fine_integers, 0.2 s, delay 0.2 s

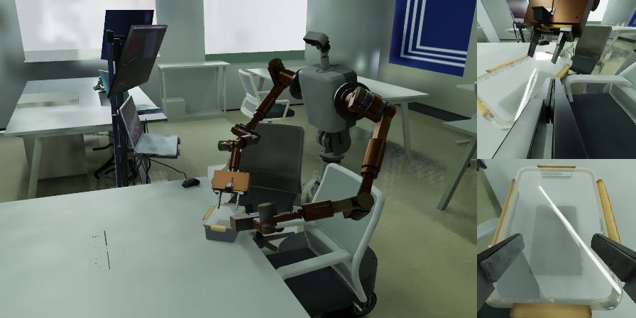R 527 203 92, 36 56 -75, 84 -54 0, 69. L 501 340 109, -6 -95 -30, -100 6 0, 0. Camera 1032 1743 896, -32 -88 -34, -94 34 0
52735,20301,9178,-23329,-12734,-8858,6926,50114,33994,10943,13747,-14627,10174,0

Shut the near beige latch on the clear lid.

52645,20234,9514,-23577,-12953,-8494,6779,50270,33737,10591,13953,-14935,9900,4000
